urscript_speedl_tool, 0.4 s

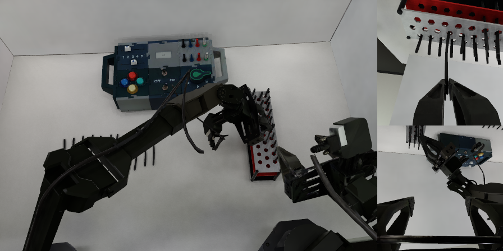R 188 545 218, -30 57 77, -95 -6 -32, 71. L 182 742 355, 68 74 -3, -9 13 99, 3. Camera 931, -2 90 43, 100 2 0

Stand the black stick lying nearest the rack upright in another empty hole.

speedl(in_tool([0.000, 0.000, 0.000, 0.00, 0.00, 0.00]), a=5) # right
rq_move(0) # right
speedl(in_tool([0.021, 0.005, 0.023, 0.00, 0.00, 0.00]), a=5) # left
rq_move(255) # left
